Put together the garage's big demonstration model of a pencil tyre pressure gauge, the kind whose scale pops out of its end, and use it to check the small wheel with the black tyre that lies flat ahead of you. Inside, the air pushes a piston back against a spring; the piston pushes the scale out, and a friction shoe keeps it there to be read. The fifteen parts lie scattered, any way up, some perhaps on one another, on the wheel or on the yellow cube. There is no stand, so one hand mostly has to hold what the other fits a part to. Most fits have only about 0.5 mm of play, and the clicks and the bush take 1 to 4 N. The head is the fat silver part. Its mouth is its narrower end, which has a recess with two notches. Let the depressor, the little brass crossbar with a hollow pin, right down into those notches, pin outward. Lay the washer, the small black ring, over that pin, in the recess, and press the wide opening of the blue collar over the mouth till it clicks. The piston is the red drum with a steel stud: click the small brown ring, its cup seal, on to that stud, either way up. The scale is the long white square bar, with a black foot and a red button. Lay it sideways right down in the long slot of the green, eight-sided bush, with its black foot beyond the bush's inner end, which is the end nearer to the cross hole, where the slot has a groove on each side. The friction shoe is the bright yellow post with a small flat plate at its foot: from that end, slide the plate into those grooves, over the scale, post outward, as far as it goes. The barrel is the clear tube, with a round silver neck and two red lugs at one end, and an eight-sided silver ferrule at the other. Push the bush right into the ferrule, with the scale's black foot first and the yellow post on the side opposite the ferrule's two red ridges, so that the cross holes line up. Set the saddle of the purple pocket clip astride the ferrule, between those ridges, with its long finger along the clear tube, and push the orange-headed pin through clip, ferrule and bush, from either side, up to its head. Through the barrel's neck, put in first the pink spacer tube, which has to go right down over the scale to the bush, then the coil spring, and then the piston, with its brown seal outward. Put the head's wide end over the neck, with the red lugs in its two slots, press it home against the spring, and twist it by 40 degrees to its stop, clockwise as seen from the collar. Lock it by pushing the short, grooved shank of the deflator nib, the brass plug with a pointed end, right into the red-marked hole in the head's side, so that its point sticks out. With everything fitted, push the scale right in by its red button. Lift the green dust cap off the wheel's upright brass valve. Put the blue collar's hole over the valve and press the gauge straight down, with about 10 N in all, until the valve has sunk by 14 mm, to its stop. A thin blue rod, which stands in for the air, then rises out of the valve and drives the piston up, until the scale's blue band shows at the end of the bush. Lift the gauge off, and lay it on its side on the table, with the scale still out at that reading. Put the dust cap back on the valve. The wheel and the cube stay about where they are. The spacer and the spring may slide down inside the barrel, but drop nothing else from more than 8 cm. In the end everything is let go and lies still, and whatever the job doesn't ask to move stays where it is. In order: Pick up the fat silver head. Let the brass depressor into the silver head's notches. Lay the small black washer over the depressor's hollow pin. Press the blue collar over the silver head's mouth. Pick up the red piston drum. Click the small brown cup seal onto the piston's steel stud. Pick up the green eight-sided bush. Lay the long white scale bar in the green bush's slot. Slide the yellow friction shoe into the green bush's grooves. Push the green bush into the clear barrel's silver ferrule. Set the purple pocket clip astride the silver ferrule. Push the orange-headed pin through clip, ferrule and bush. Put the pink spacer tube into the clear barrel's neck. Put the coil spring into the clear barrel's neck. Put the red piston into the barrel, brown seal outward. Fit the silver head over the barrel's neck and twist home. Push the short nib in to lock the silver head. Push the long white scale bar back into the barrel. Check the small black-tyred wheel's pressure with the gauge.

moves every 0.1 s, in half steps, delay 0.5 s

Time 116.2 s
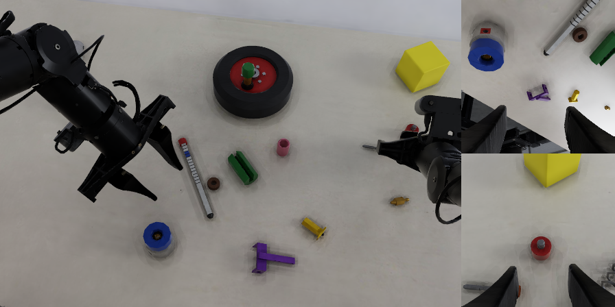C561 R582671352512570570599499484042 L479647320549584479559485579048

R502524526
R501528532
R500524528
R500516526504498499500
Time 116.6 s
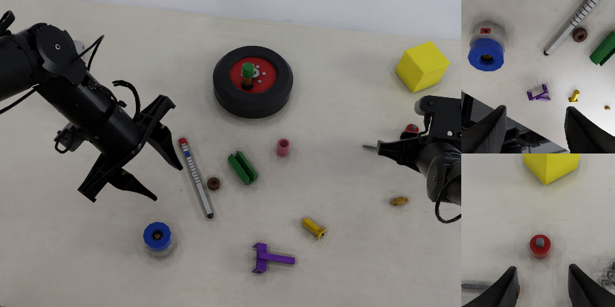C561 R583671352512571570599499484042 L479647320549584479559485579048

R501510522
R500502516
R500500516
R501500518
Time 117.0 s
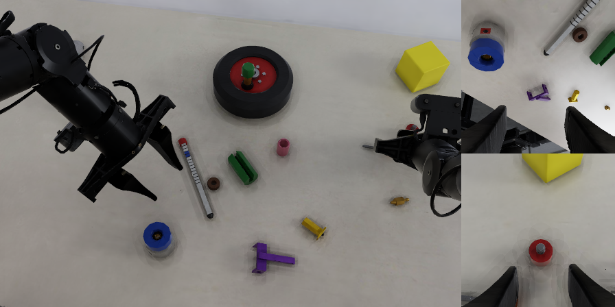C561 R583676356512572569599499484042 L479647320549584479559485579048

R501504520
R501504520
R500502516
R497502509504498499485
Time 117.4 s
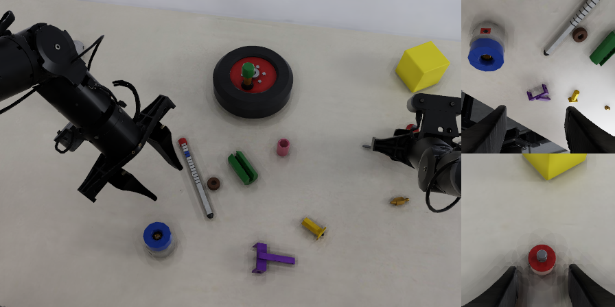C561 R583679358512572568599499484042 L479647320549584479559485579048

R497502505502498500485
R498502502502498500465
R498502500502498500472
R498502500502498500479
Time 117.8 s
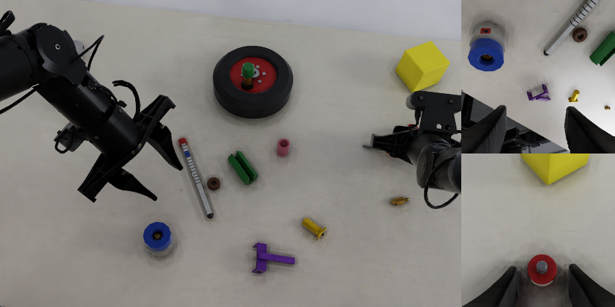C561 R584679360512571569599499484042 L479647320549584479559485579048

R498502500500500500479
R500502498500500500479
hold
hold
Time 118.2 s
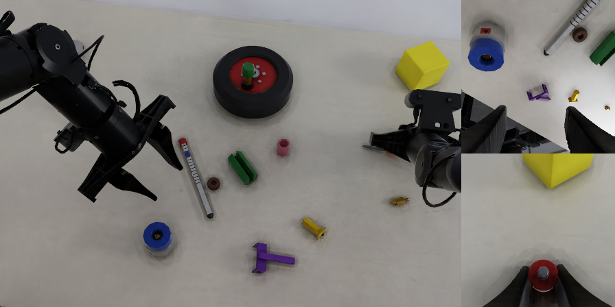C561 R583679361512570570599498485021 L479647320549584479559485579048

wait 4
R501464494499504504490
R502428488499508506490
R502412459493522519490
R503408439490534530490
R497438413484544543490
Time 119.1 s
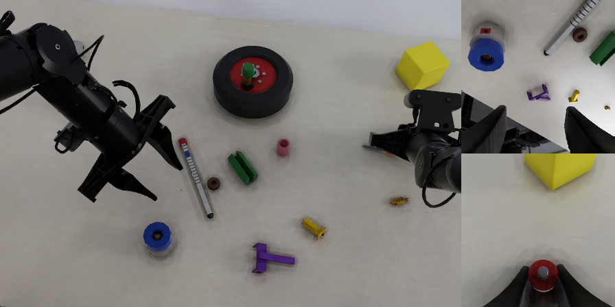C561 R583679362512570571599499485021 L479647320549584479559485579048

R493468398477548550490
R481492390473546553490
R471502389470544553490
R459508391470542553490
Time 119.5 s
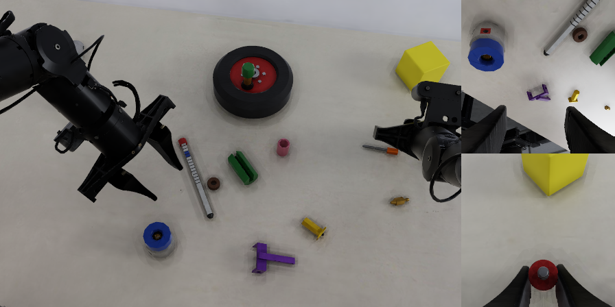C561 R582669357512573567597505478021 L479647320549584479559485579048

R451510392468542555490
R444510395468540555490
R439510400468538555490
R431508405468538555490
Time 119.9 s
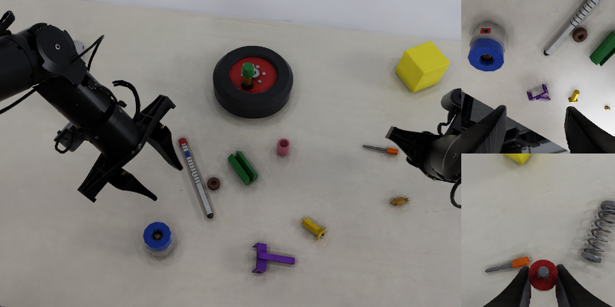C561 R580667340506584553584524452021 L479647320549584479559485579048

R428506410466536556490
R423502415466536558490
R421498421464536558490
R421492429466536558490
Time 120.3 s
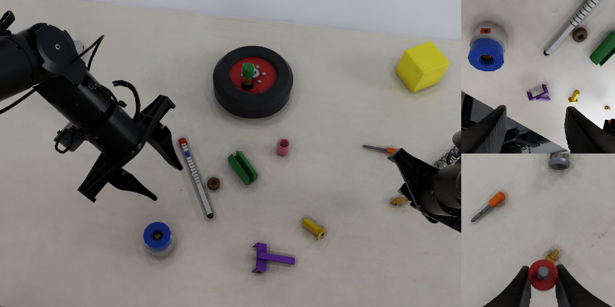C561 R573670324494592538565533432021 L479647320549584479559485579048

R422490437466536558490
R425492446464538556490
R428494454462538556490
R438500463462540554490
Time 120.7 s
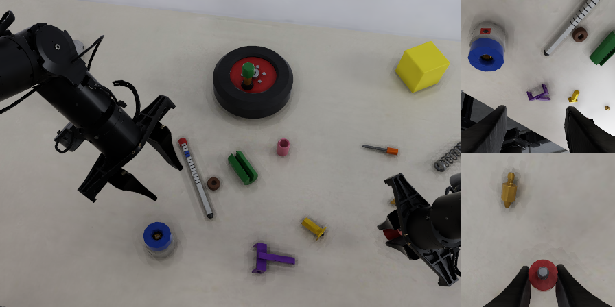C561 R560673308470593522537532413021 L479647320549584479559485579048

R445504468463542552490
R459516480471534539490
R470528488480524529490
R482526499490512518490
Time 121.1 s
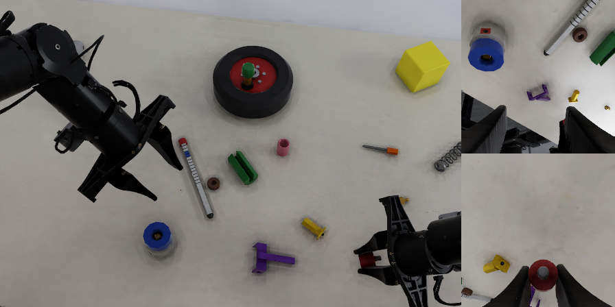C561 R551673299451586514513523404021 L479647320549584479559485579048

R488522502498506510490
R495510505501504506490
R498506502
R502506502
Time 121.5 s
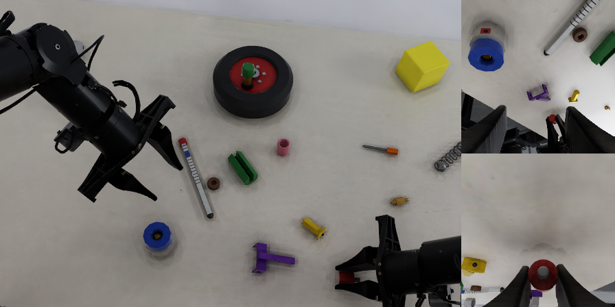C561 R543677293434575509488502401021 L479647320549584479559485579048

R503506504
R503506504
R505506503
R503506504
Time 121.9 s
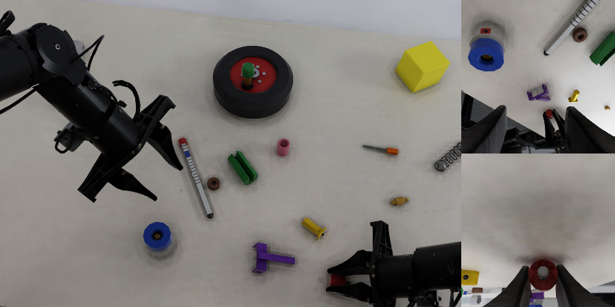C561 R541678293431571510486501401021 L479647320549584479559485579048

R502506502
R502506502500502500514
R502506502500502500514
R505506503500502500511
R502504502
R502504500
R502504500
R504504501
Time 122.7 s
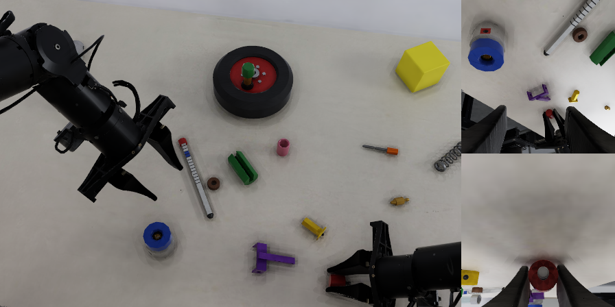C561 R541678294431571510486501401028 L479647320549584479559485579048

R504502501
R526482496
R545462493
R540464494
R518468499
R502478502
R499482504
R499482506
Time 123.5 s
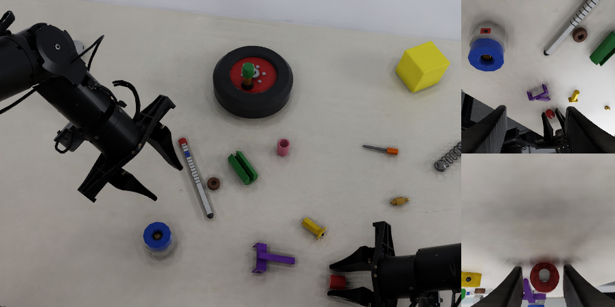C561 R544678293432572510485500401034 L479647320549584479559485579048

R499482506
R499486506
R498492502
R500496500
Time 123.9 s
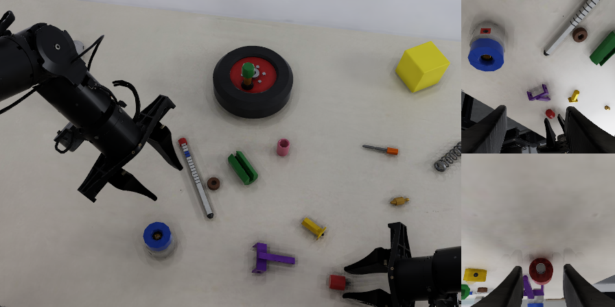C561 R547676292432573510485499401034 L479647320549584479559485579048

hold
hold
hold
hold
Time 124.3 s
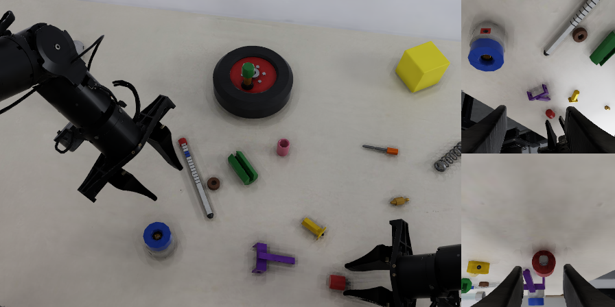C561 R547674293431571510485500401034 L479647320549584479559485579048

R481478493510480500500
R463456483521456503500
R455450470527438504500
R456456460529430502500
R465468457528428500500
R471476456528428498500
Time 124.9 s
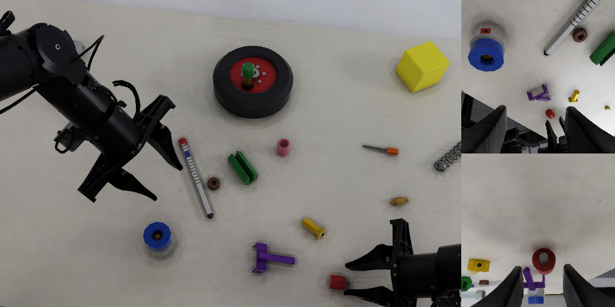C561 R547673293431571511486501401034 L479647320549584479559485579048

R479486457530430496500
R486492458530430496500
R492498461530430496500
R497500464530428496500
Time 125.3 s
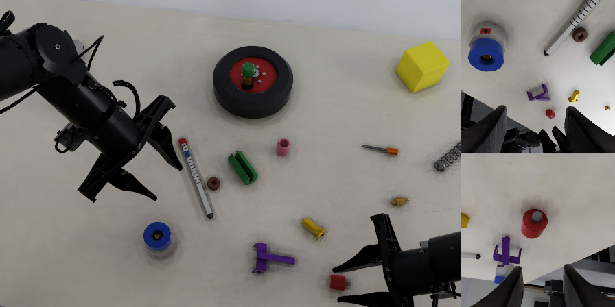C561 R540666288429570496520516403034 L479647320549584479559485579048

R502504471532428495500
R506506475532428495500
R509508480532430495500
R510510484532430495500
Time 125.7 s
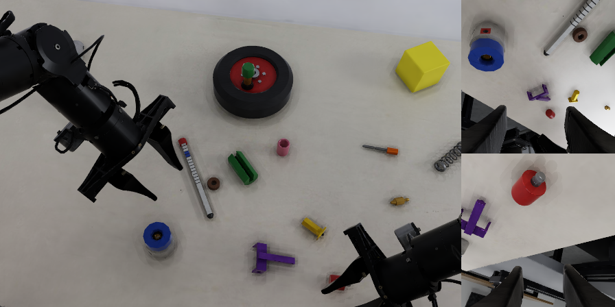C561 R537663281435573481555529421034 L479647320549584479559485579048

R513512492534430495505
R514514500536428497505
R516516510536428497500
R517516516536430497500
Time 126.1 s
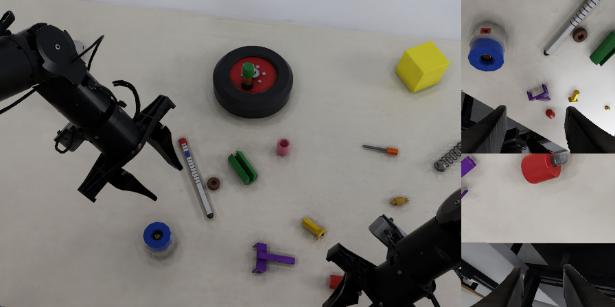C561 R538664276446579470580537453034 L479647320549584479559485579048

R515514522536430497500
R514512526536430497500
R513512530536428497500
R511510535536428497500
